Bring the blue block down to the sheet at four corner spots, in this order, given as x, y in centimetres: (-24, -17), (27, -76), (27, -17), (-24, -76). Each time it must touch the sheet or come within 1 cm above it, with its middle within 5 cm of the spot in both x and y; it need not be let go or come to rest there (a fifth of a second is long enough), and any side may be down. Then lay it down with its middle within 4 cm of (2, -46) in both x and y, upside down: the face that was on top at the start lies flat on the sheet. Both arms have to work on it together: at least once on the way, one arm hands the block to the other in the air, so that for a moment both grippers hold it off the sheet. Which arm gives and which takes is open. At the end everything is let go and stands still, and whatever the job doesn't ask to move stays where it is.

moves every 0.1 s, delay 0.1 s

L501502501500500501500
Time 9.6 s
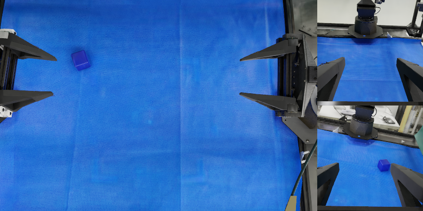C578 R542625290400505501500483599057 L456624289600503497497496400056

L505507504500498505500
L511515509501497512500
L516523514501495518500
L519528520502493523500
L519534524501492527500
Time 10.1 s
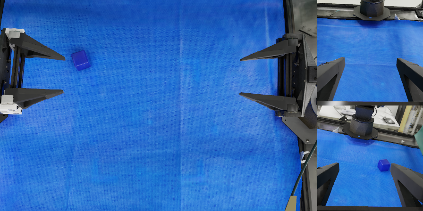C578 R542625290400505501500483599057 L460631292598520501502497400056

L517539528500491530500
L512543531499491533500
L506545534497490536500
L499546535495490537500
L493544534494490537500
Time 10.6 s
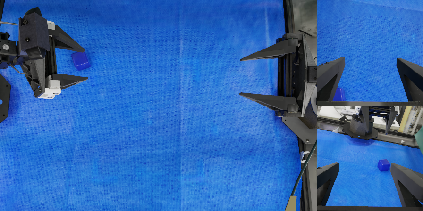C578 R542625290400505501500483599057 L464652305574566512517499401056

L488540532493490536500
L483535529492491534500
L481529526491491531500
L480523523491492528500
L481518518491494525500
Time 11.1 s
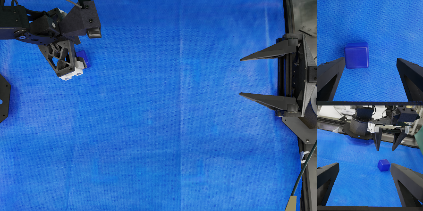C578 R542625290400505501500483599057 L457671317526596508532500405056

L484512514492495520500
L489506511494496514500
L494501507496498508500
L499497504499499503500
L501495502
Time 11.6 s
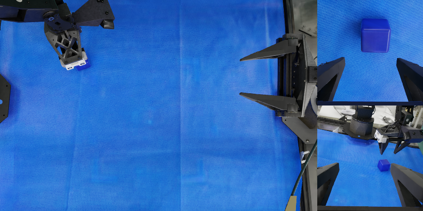C578 R542625290400505501500483599057 L450677322499600498538498408056

L503494502
L503494502
L503494502
L503494502
L502495501
L501496500
L501496500
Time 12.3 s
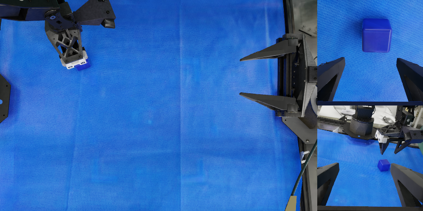C578 R542625290400505501500483599057 L450677323499600498538499408056

L501497500
hold
hold
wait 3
L503509497500501500500
L505517495500503500500
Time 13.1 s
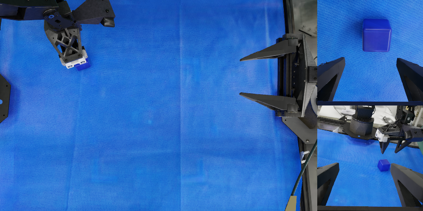C578 R542625290400505501500483599057 L451676323500600499538499408056

L504527494
L500531495
L497530496
L496521496
L495519496
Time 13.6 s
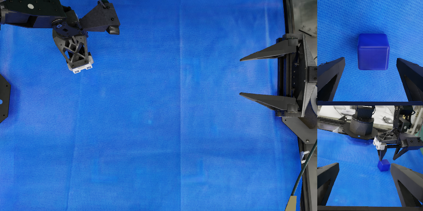C578 R542625290400505501500483598057 L454684323502600500537499407056

L494519496
L494519496
L494517496
L494515496
L494515496
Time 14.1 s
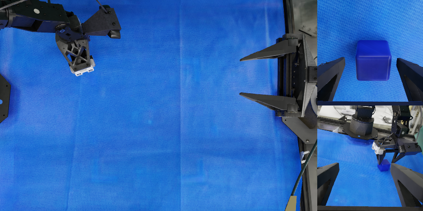C578 R542625290400505501500483598057 L454689322502600500536499407056

L494515496
L494514496
L494510496
L494508496
L493507496
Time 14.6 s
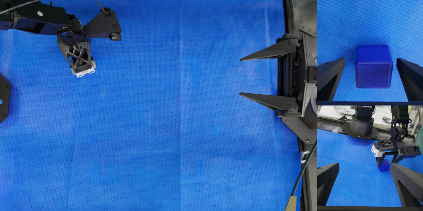C578 R542625290400505501500483598057 L454692323502600500536499407056

L493507496
L494507496
L496505497
L497503498
L498501499
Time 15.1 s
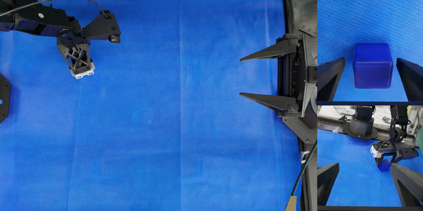C578 R542625290400505501500483598057 L452693322500600499536499407056

hold
hold
hold
L500500500500500500460
L500500500500500500460
L500500500500500500460
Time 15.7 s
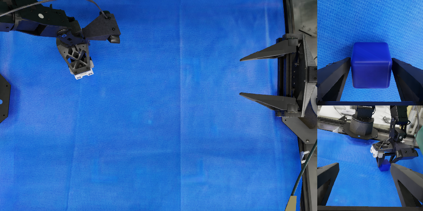C578 R542625290400505501500483598057 L452693322500600499536499407041

L500500500500500500460
L500500500500500500460
L500500500500500500460
L500494500
L500487500
L499475494500498499490
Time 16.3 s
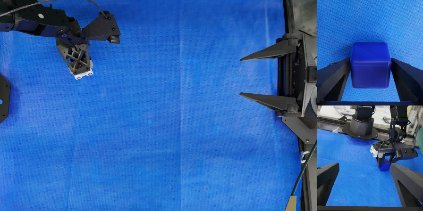C578 R542625290400505501500483598057 L452693321499600498536499407040

L500466489500497498490
L499468479501498498490
L497474471501500498490
L494482466501503498490
L491488464500504499490
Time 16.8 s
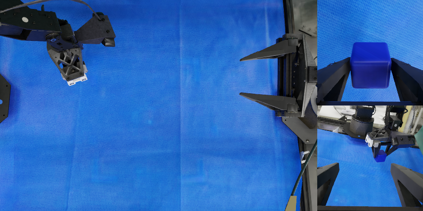C578 R542625290400505501500483598057 L450683313499600498538499408040

L490493464500505499490
L490495464500505499490
L491496463500506499490
L491497463500507499490
L490497463500508499490
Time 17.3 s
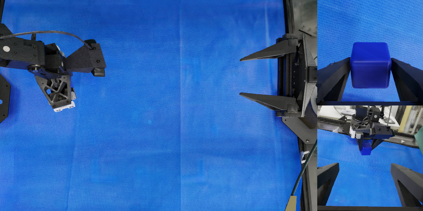C578 R542625290400505501500483598057 L445681297499600498530499405040

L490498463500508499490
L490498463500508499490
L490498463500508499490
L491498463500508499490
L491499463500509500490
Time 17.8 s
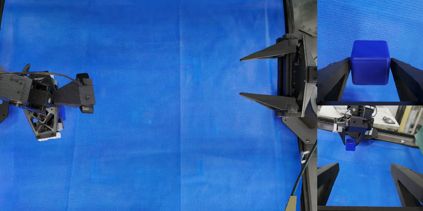C578 R542625290400505501500483598057 L441681280499600498518499402035

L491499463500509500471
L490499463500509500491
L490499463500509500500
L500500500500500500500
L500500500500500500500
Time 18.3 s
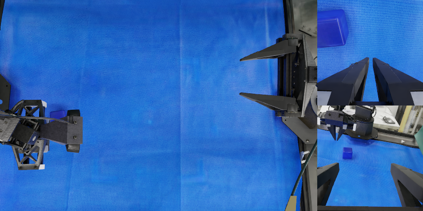C578 R542625290400505501500483598057 L436681265498600499504499400000

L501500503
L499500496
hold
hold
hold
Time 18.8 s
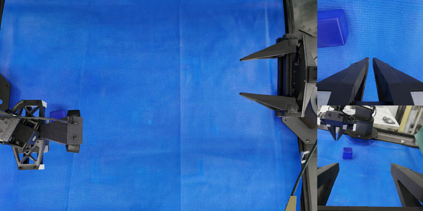C578 R542625290400505501500483598057 L436681265498600499505499400000

L501499501500499500540
L502499503500499500540
L503499506500498500540
L504498509500497499526
L506497514500495499512
L507497518500495499500
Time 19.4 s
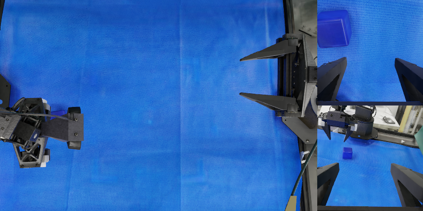C578 R542625290400505501500483598057 L436681267498600499508499400053

L508497523500494500500
L509496526500493500500
L509503524500493499500
L509510521500495498500
L506518513
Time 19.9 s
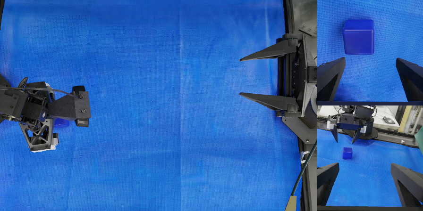C578 R542625290400505501500483598057 L440681276499600499517499402055

L502522507500501500500
L500521503
L500513502
L500511502
L500510502
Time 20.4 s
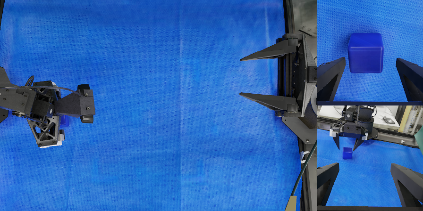C578 R542625290400505501500483598057 L441688278500600499517499401055

L499511502
L499510502
L499510502
L500509502
L499509502
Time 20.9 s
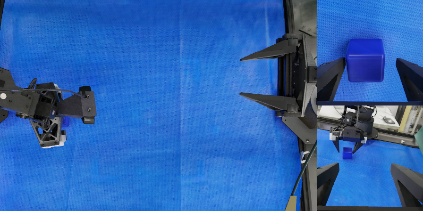C578 R542625290400505501500483598057 L441692278500600499517499401055

L499505502
L499503502
L499502502
L500501502
L500501502
L499501502
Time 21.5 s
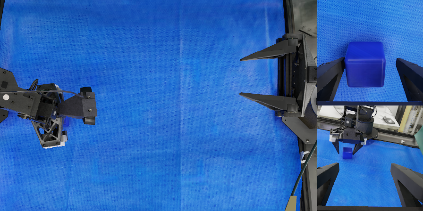C578 R542626290400505501500483598057 L441693278500600499517499401055

hold
hold
hold
hold
L500500500500500500460
L500500500500500500460
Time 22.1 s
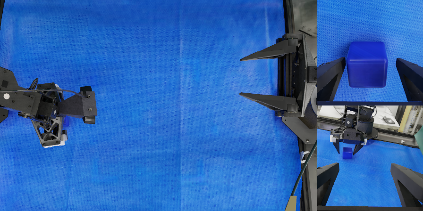C578 R542626290400505501500483598057 L441694279500600499517499401048

L500500500500500500460
L500500500500500500460
L500500500500500500460
L500500500500500500460
L500493500
L500487500
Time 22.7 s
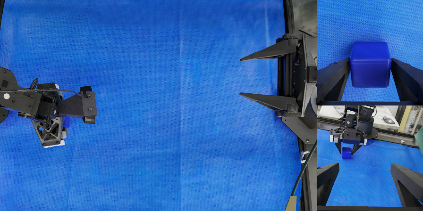C578 R542626290400505501500483598057 L440694279500600499517499401040

L500476494
L501468488
L500470477500503498490
L498475469500506498490
L496482464500509498490
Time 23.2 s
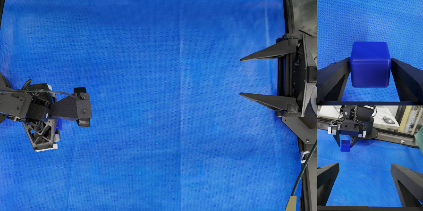C578 R542626290400505501500483598057 L438685275498600499516499401040

L495486462499510498490
L495489461499509498490
L495491460499509497490
L494494460499509498490
L494496460499508499490
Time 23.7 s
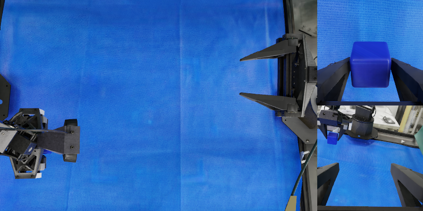C578 R542626290400505501500483598057 L434681259498600499503499400040

L494498460500507499490
L494499460499507498490
L493503461499507499490
L493506461499506499490
L497503473499503499490
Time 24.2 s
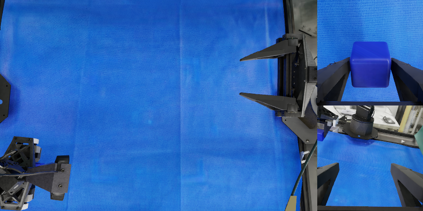C578 R542626290400505501500483598057 L430683244498600500492500400040

L498507478
L500511481
L499513480
L500507485
L501506490
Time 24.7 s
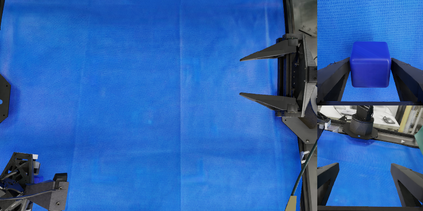C578 R542626290400505501500483598057 L428688237498600500490500400040

L503507492499499498490
L503508493
L501507495
L501506496
L499507497
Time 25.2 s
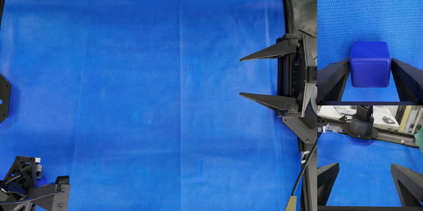C578 R542626290400505501500483598057 L429692235499600500491500400040

L499507498
L499506497
L498505498
L498504499
L498503499
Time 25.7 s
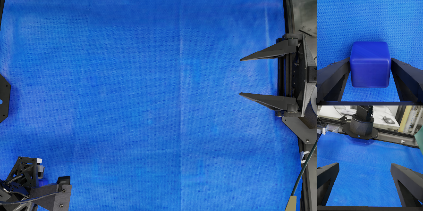C578 R542626290400505501500483598057 L429694235500600499491499400040

L498503499
L498503499
L498503499
L498503499
L498503499
R499502500 L498496499500500500490
R499504500501500500500 L498489499499500499490
R497508500503500500500 L502476501494498495490
R495511500505500501500 L507466503489496491490
R494514499506500501500 L515463507486493488490
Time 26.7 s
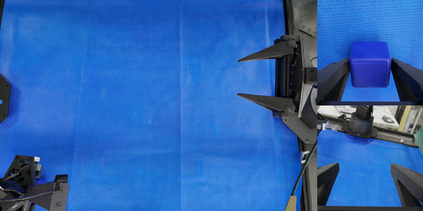C578 R541628291400505501500480598057 L429690236502600496492496400040

R493517499506499501500 L522467512486490487490
R492518498506499501500 L527472517486488486490
R492517499507500501500 L529476518486487486490
R492517500507500501500 L531480519487486485490
R491518499506499501500 L532483520488486485490
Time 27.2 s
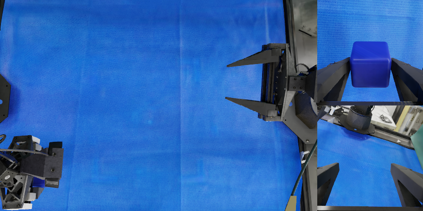C578 R538636290400505501499469595057 L439678242523595479506477403040

R491517499506499501500 L533485521489487484490
R491517500507500501500 L534486522489486484490
R491517501507500501500 L534488522490487483490
R491516501507500501500 L534489522490488483490
R491515500507500501500 L534490522491488482490
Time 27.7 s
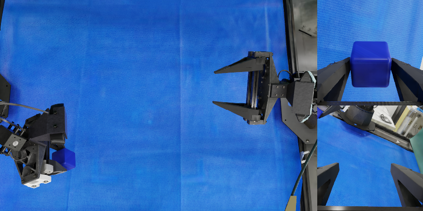C578 R533644290400504499498459591057 L452674253549583473518460410040

R490516501507500501500 L535489523492488482490
R489515501507500502500 L534490523493488482490
R488513500507500502500 L534491523493489482490
R487510500507500503500 L534491524494490482490
R485509501507500503500 L534491523495492481490
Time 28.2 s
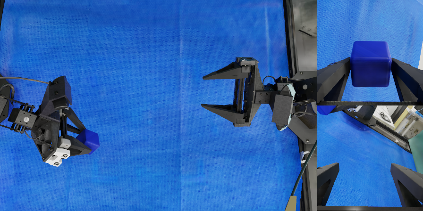C578 R529654289400505499497448585057 L466671263573564476522445420040

R485508501507500503500 L533491522496492481490
R484508501507500503500 L533491523496491481490
R483507500506500503500 L533491524496491481490
R483507500506500503500 L533489524497492481490
R483506501507500503500 L534488524498492481490
